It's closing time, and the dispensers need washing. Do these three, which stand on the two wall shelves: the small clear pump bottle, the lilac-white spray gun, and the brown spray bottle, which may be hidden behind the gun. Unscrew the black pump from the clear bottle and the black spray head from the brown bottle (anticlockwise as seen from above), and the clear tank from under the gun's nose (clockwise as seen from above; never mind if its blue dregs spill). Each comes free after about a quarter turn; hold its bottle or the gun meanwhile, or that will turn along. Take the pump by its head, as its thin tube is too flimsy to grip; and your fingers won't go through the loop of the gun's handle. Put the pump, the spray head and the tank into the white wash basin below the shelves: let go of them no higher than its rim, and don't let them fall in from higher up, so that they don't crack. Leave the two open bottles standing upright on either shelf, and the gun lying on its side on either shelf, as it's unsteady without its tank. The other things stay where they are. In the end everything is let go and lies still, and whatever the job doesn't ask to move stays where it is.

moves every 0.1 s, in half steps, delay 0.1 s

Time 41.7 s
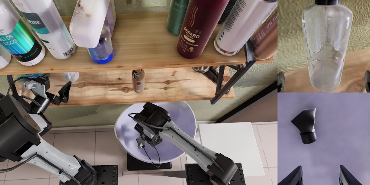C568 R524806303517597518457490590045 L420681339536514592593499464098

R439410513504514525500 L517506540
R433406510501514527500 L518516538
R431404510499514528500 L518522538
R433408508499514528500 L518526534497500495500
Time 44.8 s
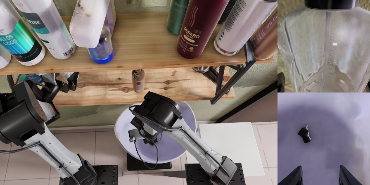C568 R511772301495599516478483596045 L426683352536515592593498464098

L508500512500500500487
L506500509500500500460
L503500505500500500460
L498500502500498500460
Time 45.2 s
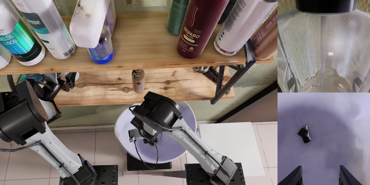C568 R511772301495599516478483596045 L427683353537514592593498463065

L498500502500498500460
L498500500500498500460
L498500500500500500460
R498484500501502504500
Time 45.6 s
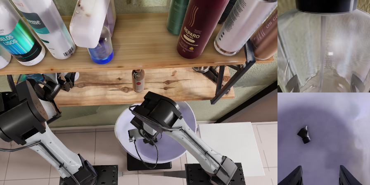C568 R511772301495599516478483596045 L427683354536514592593498463063

R496468499501504506500
R497442495500508510500
R496426491500512514500
R496426489497514516500
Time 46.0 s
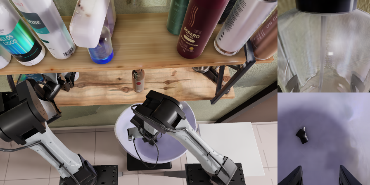C568 R509765302492598518480481596045 L427683354536514592593498464063

R496426487497516516500 L500496500
R499426486497516516500 L500492498
R503422482497518516500 L502488498
R505448483496514511500 L502488498
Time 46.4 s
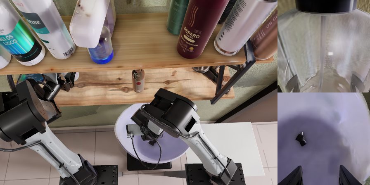C568 R507751302483596521488477597045 L427683354536514592593498464063

R505450481494514511500 L512482492500502502490
R510446475494514513500 L521476487
R509430475495514515500 L528470481497504504490
R503448482496512511500 L527474483
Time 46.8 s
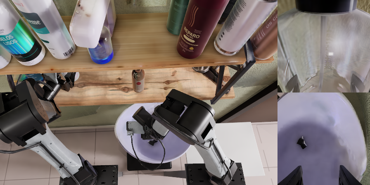C568 R506739302477595523497475597045 L428682353537516592593497463063

R505450481496512513500 L535472476501506506490
R510448475494514513500 L546476468501506506490
R511434473495514515500 L558478462499508506490
R503452482496512513500 L544480471499506506490
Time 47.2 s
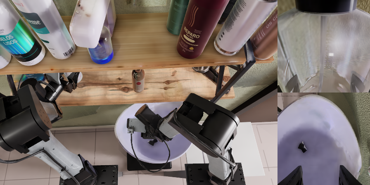C568 R505727301470592526505474596045 L433680350539517590592496461063

R505452481496512513500 L544482467499506508490
R513452474494514513500 L552484460499506508490
R511434473495514517500 L565482455498510510490
R505454481496512513500 L549486466501508508490
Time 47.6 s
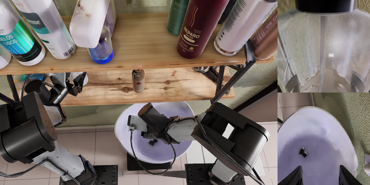C568 R505715300463588530513473596045 L440678346542520588590496457063

R507456481495512515500 L547488464501506508490
R515456474493514515500 L552492459497506508490
R513438474495514517500 L564490450497510508490
R505456481497512516500 L545488463501508508490
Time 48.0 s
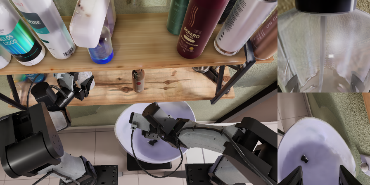C568 R505703299456583534521473594045 L449677341546524586588496454063

R507460483497512516500 L545492463501506508490
R516460477494514513500 L552498459497506508490
R514442478497516518500 L562496450496510509490
R506458487497512516500 L543494463499506508490
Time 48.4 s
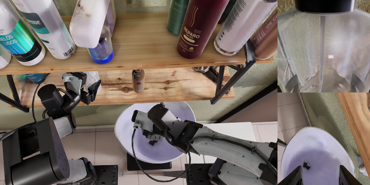C568 R505691297449577537529475592045 L457675335550526583586496450063

R512462488498514514500 L543496463501506508490
R519462485496514513500 L550500458497506508490
R515440486498516520500 L560500450495510507490
R510460492498514514500 L541498463499506508490
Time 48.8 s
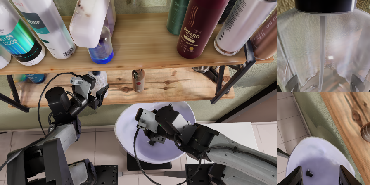C568 R505680295442570541536477590045 L465674330553530580584497445063

R512460492498514514500 L539496464499504508490
R513450494499516516500 L546500459497506508490
R511424496502518523500 L557494455497508508490
R504440501501516518500 L538496468499504506490
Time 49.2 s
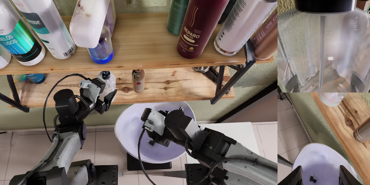C568 R508671292437564544543481588045 L473672325556533576581498441063

R506436503501516518500 L534498468497500504490
R510434500501518518500 L539500462496500501490
R513416498504518525500 L549496454496502501490
R508432503502516521500 L532498467
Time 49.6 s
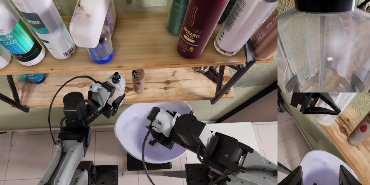C568 R509660290433556549549485586045 L482669320559534573578500437063

R511436504501518518500 L528500468498498500490
R516434501501518518500 L533500463
R520416500502518525500 L545496455498500498490
R513432504502516521500 L526498470
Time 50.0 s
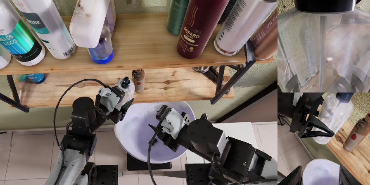C568 R512649288430547553555489583045 L490666314562534571575501434063

R515436505501516518500 L523500472500494498490
R520434502501516518500 L531500465499494496490
R522426500500516520500 L538492460503496494490
R518434503500516520500 L536486460506492491490
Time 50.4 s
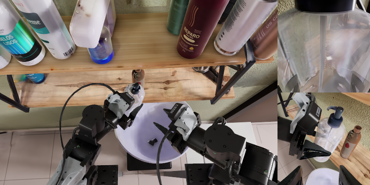C568 R515637287428538558560494580045 L498662309565530570573502431063

R515448507501514516500 L531490463504490491490
R511468508498514510500 L522494469503488492490
R504484509497510504500 L512494480503486492490
R500488510498508502500 L507498485505486493490
